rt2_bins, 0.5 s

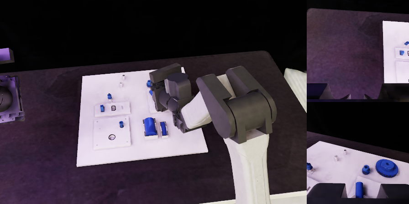R 524 -153 30, 91 26 -33, 27 -96 0, 13. L 378 227 192, 64 0 -77, 0 -100 0, 25. Camera -128 -10 731, 67 -14 -73, -21 -98 -1

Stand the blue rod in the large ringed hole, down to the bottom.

0 129 126 161 131 129 125 255 128 128 128 128 128 128 169
